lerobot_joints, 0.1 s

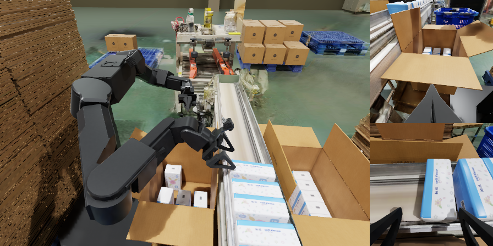R joints -70 58 77 -126 -64 -68 49, 480 -281 461, 83 -6 -56, -4 -100 5, 82. L joints 9 -56 -20 107 59 -58 -19, 296 171 360, 13 -96 -26, -99 -13 0, 0. Camera 386 -788 933, -9 82 -56, 99 11 0
{"right_j1.pos": -70.1, "right_j2.pos": 58.4, "right_j3.pos": 76.8, "right_j4.pos": -126.0, "right_j5.pos": -64.4, "right_j6.pos": -68.0, "right_j7.pos": 48.9, "right_grip.pos": 82, "left_j1.pos": 9.0, "left_j2.pos": -55.8, "left_j3.pos": -19.9, "left_j4.pos": 106.9, "left_j5.pos": 58.6, "left_j6.pos": -57.6, "left_j7.pos": -18.7, "left_grip.pos": 0}

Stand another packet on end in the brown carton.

{"right_j1.pos": -70.3, "right_j2.pos": 61.2, "right_j3.pos": 76.3, "right_j4.pos": -127.7, "right_j5.pos": -64.4, "right_j6.pos": -68.5, "right_j7.pos": 49.4, "right_grip.pos": 82, "left_j1.pos": 9.0, "left_j2.pos": -55.8, "left_j3.pos": -19.9, "left_j4.pos": 106.9, "left_j5.pos": 58.6, "left_j6.pos": -57.6, "left_j7.pos": -18.7, "left_grip.pos": 0}
